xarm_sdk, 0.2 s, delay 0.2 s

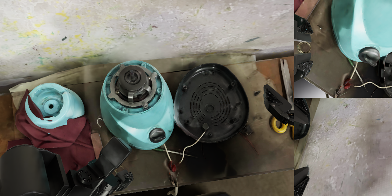R 379 -336 194, 93 26 -25, 28 -96 2, 82. L 254 98 42, 23 -34 -91, -82 -58 1, 23. Camera 163 42 806, 34 -7 -94, -21 -98 0
right.set_servo_cartesian([378.7, -336.4, 194.2, 174.6, -75.3, 21.4])
right.set_gripper_position(850)
left.set_servo_cartesian([254.0, 98.4, 42.0, 179.4, -24.6, -54.5])
left.set_gripper_position(238)

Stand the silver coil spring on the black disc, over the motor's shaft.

left.set_servo_cartesian([276.0, 91.5, 138.8, 180.1, -25.2, -53.1])
left.set_gripper_position(174)
